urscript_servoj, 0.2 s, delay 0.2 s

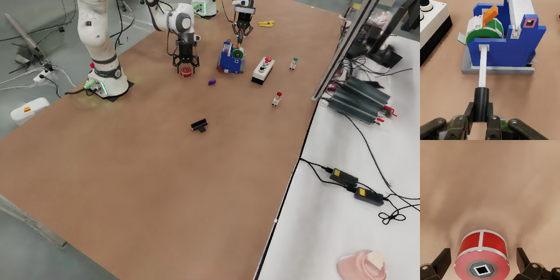R joints 44 15 11 -145 -39 146 -32, 261 -223 11, 18 -29 -94, 85 53 0, 88. L joints -60 15 18 -137 -100 159 124, 424 157 89, 18 -57 -80, -95 -32 2, 20. Camera 859 -1163 863, -24 55 -80, 88 47 6
servoj([0.7600, 0.2674, 0.1931, -2.5369, -0.6756, 2.5418, -0.5503]) # right
rq_move(0) # right
servoj([-1.0536, 0.2696, 0.3206, -2.3924, -1.7536, 2.7695, 2.1561]) # left
rq_move(196) # left

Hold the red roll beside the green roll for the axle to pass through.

servoj([0.7600, 0.2674, 0.1931, -2.5369, -0.6787, 2.5421, -0.5440]) # right
rq_move(124) # right
rq_move(254) # left
